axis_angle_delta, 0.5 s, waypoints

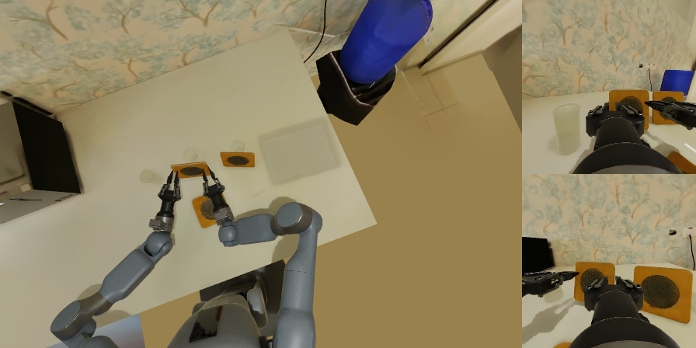R 587 -26 119, 98 16 -15, 15 -99 -3, 21. L 605 107 122, 93 -35 -14, -35 -94 4, 19. Camera 371 -217 1273, 12 -3 -99, -24 -97 0

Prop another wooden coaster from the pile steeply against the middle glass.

right position: 0.4 0.1 -0.5; rotation: 0.22 -0.92 -0.32 3.3; gripper: 1.9
left position: 0.2 -0.8 -0.6; rotation: 0.04 -0.84 -0.54 2.8; gripper: 1.7
